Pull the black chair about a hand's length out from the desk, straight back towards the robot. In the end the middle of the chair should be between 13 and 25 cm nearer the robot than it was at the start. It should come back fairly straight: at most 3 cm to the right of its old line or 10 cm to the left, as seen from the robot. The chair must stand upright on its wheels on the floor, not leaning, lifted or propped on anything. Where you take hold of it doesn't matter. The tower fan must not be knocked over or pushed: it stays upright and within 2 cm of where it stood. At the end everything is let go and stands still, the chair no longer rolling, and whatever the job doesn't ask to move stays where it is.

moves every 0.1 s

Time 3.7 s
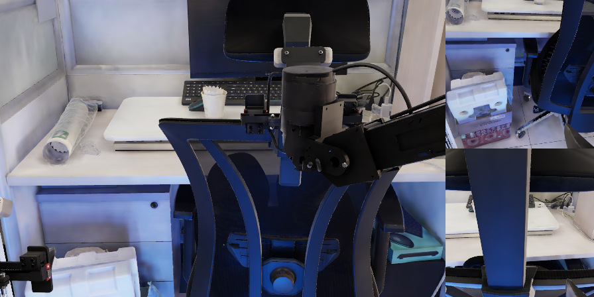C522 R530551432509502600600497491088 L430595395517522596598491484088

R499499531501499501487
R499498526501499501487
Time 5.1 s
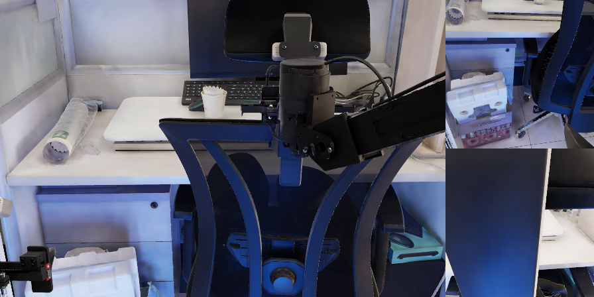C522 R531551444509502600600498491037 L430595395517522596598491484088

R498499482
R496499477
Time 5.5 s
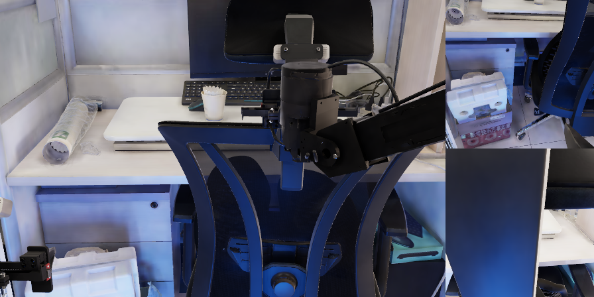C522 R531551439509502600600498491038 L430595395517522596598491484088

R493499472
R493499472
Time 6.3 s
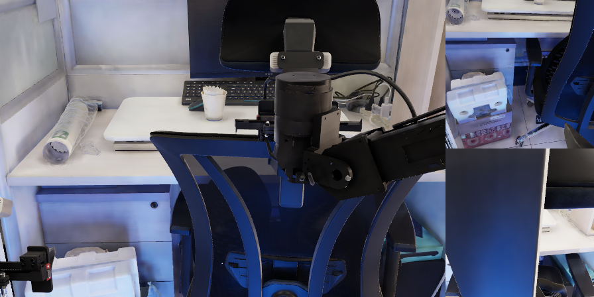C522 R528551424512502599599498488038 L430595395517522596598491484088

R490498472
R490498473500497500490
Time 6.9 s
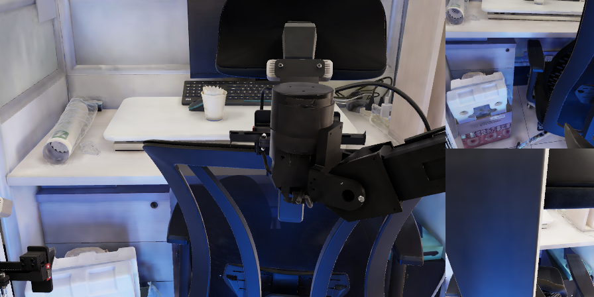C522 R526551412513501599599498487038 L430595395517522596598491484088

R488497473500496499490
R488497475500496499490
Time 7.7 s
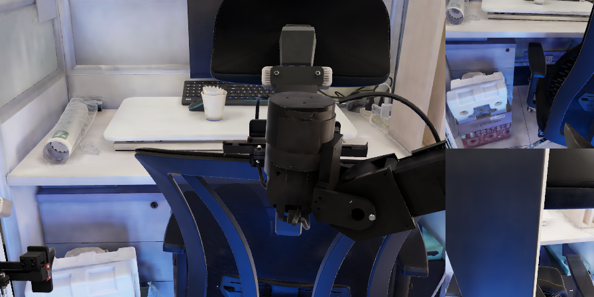C522 R524551403513501599599498487038 L430595395517522596598491484088

R491497486500495500490
R491497488500496500490
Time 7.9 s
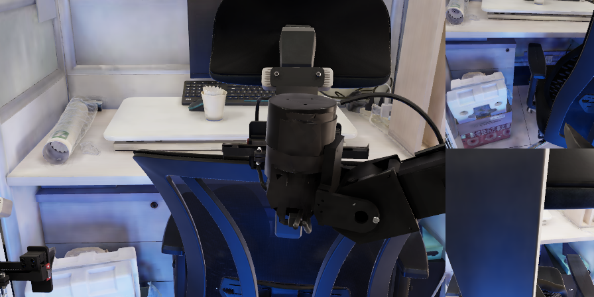C522 R524551401513501599599498487038 L430595395517522596598491484088

R491497488500496499490
R491497489501496500490
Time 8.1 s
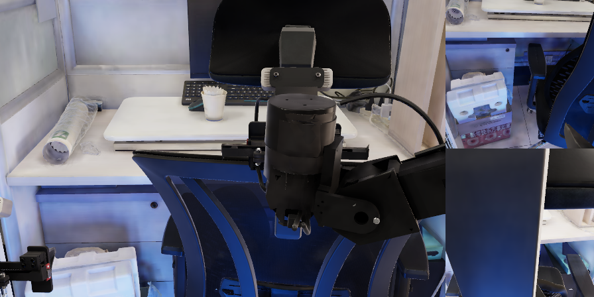C522 R524551400513501599599498487038 L430595395517522596598491484088

R491497491501496500490
R493496494501496500490
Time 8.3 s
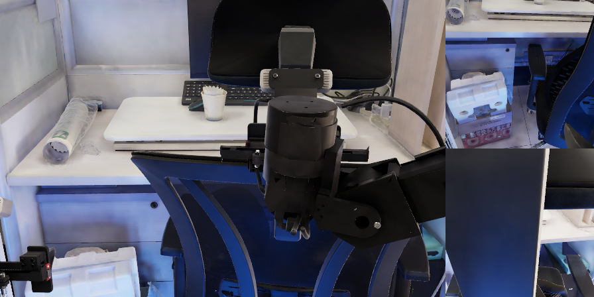C522 R524551399513501599599498487038 L430595395517522596598491484088

R493496495500496500490
R493497496500496500490
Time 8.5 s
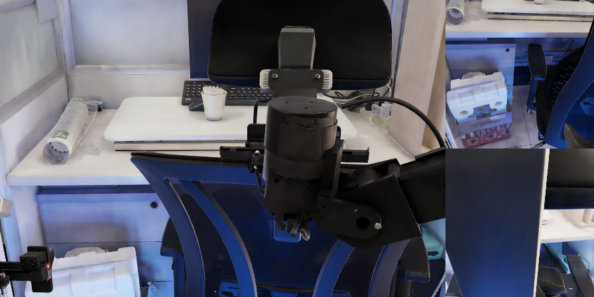C522 R524551399513501599599498487038 L430595395517522596598491484088

R493497497500496500490
R493497498501496500490
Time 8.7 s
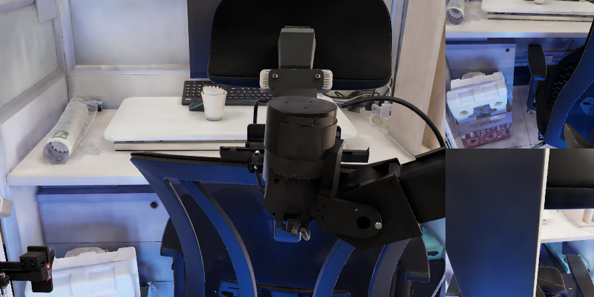C522 R524551399513501599599498487038 L430595395517522596598491484088

R493497498501496500490
R493496498501496500490
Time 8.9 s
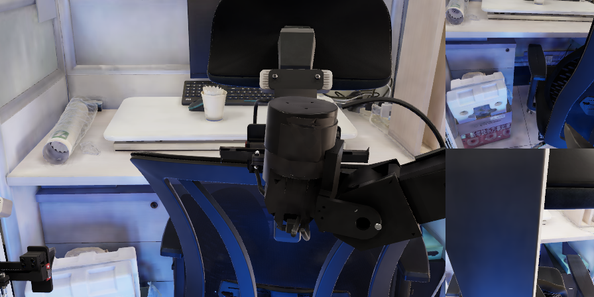C522 R524551399513501599599498487038 L430595395517522596598491484088

R493496498500496500490
R493496498500496500490
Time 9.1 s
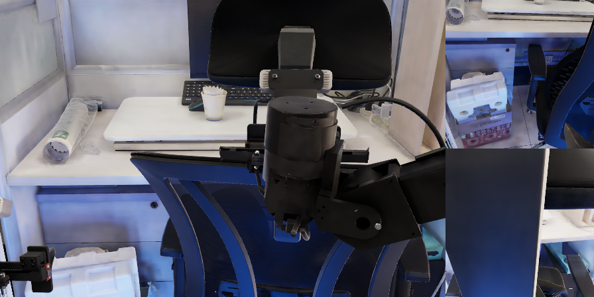C522 R523551399513501599599498487038 L430595395517522596598491484088

R493497498500496500490
R493497498501496500490
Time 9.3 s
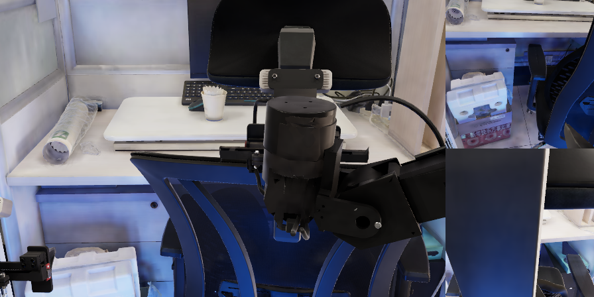C522 R523551399513501599599498487038 L430595395517522596598491484088

R493497498501496500490
R494496497501496500540
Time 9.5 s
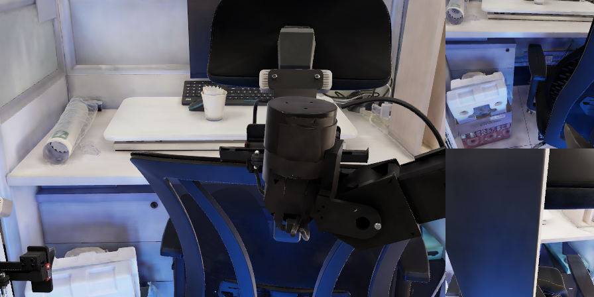C522 R523551399513501599599498487040 L430595395517522596598491484088

R494496496500495500540
R494497493500495500540
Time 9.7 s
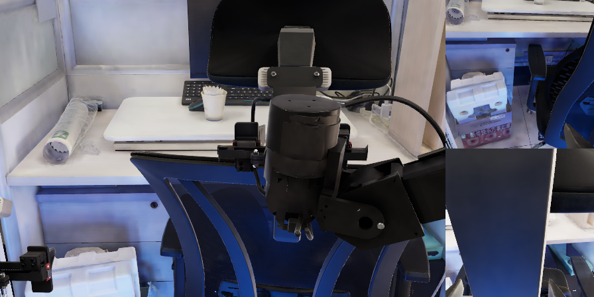C522 R522550398510500599599498490062 L430595395517522596598491484088

R498499491500497499526
R500499484500497499511
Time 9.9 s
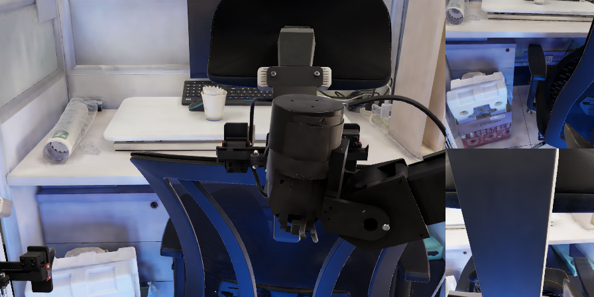C522 R521550396507500600600498493085 L430595395517522596598491484088

R502498481500496499500
R503497481500497500500
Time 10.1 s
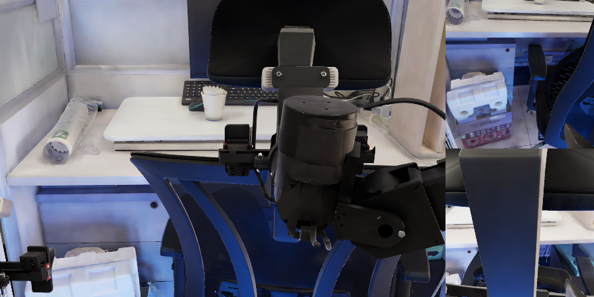C522 R522549393505500600600499495087 L430595395517522596598491484088

R502500489
R502500492499499498500
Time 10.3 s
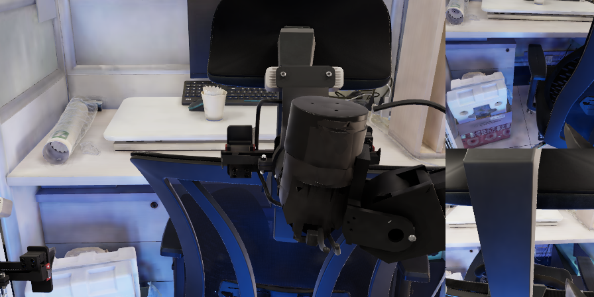C522 R522548390504500600600499496087 L430595395517522596598491484088

R502498491
R503498491500498499500
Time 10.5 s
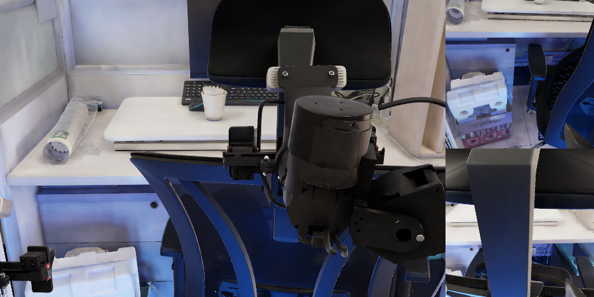C522 R522548388503500600600498497087 L430595395517522596598491484088

R502498492
R502498493
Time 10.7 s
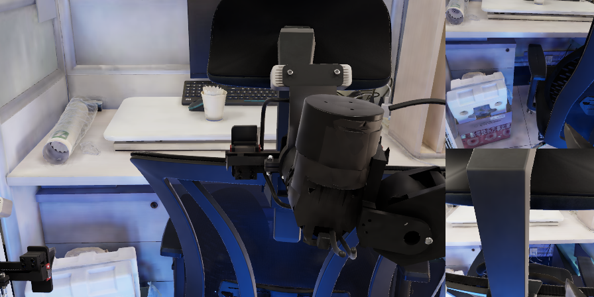C522 R523547387502500600600499498087 L430595395517522596598491484088

R502498492500498499500
R503498492
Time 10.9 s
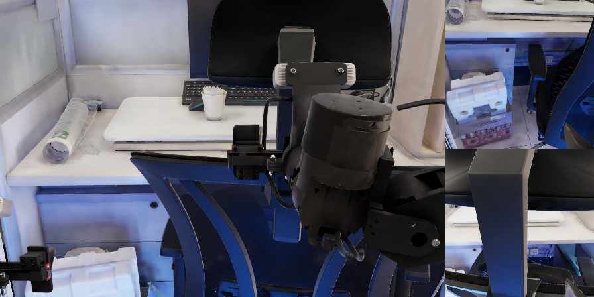C522 R523546386501500600600499499087 L430595395517522596598491484088

R501500495
R500502498
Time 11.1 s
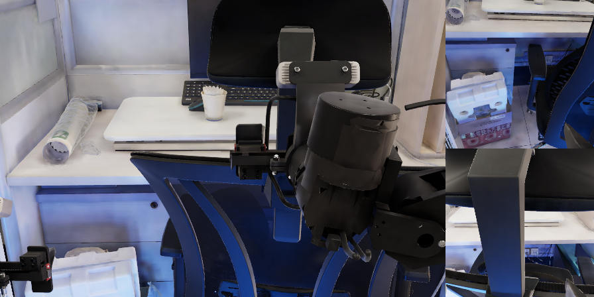C522 R524546385501500600600499499087 L430595395517522596598491484088

R500502499
R499502499
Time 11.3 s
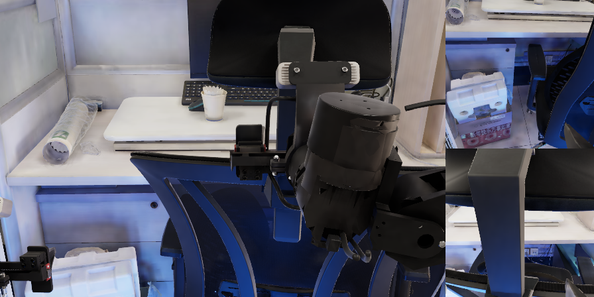C522 R524546385501500600600499499087 L430595395517522596598491484088

hold
hold
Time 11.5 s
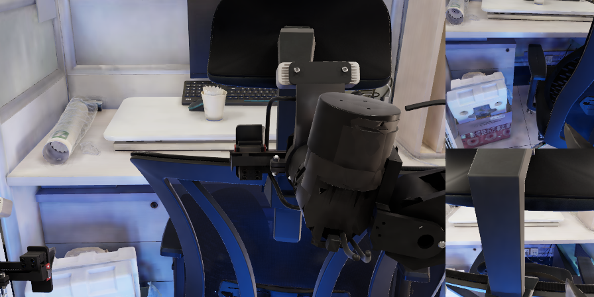C522 R524546385501500600600499499087 L430595395517522596598491484088

hold
hold
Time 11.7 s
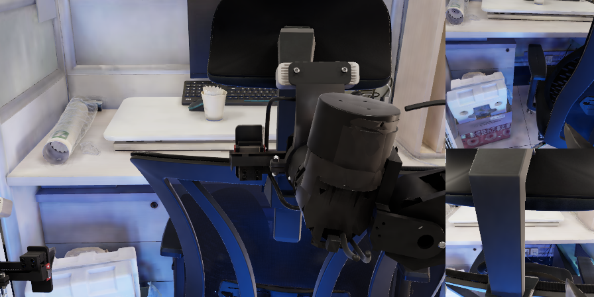C522 R524546385501500600600499499087 L430595395517522596598491484088

hold
hold
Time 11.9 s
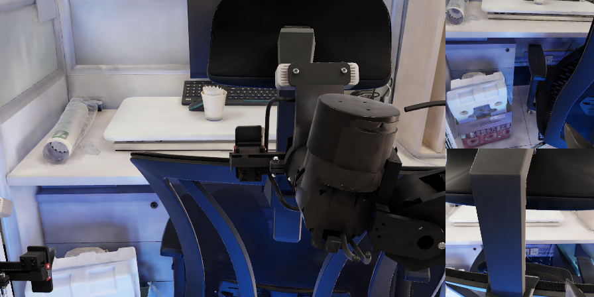C522 R524546385501500600600498499087 L430595395517522596598491484088

hold
hold
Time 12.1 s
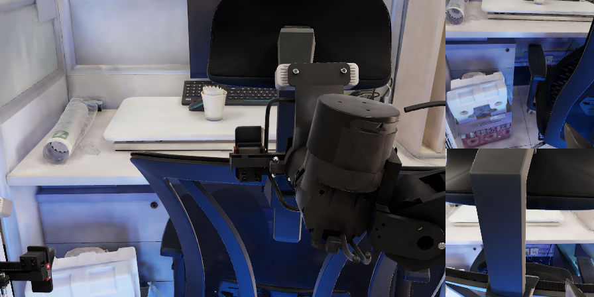C522 R524546385501500600600498499087 L430595395517522596598491484088

hold
hold
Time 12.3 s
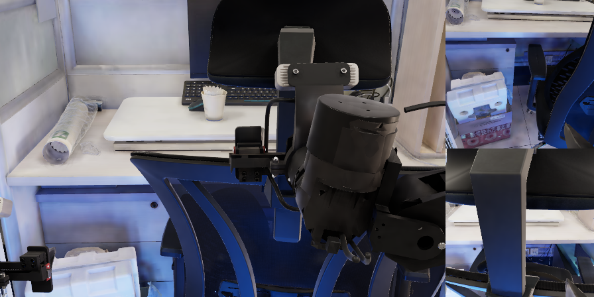C522 R524546385501500600600498499087 L430595395517522596598491484088

hold
hold
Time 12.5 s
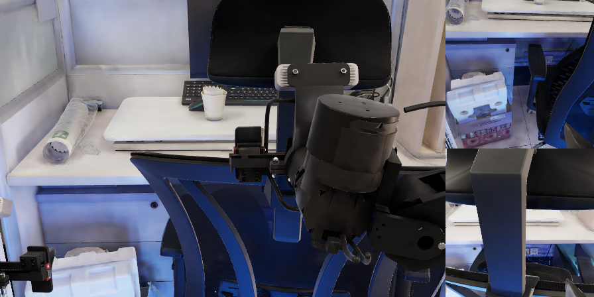C522 R524546385501500600600498499087 L430595395517522596598491484088

done
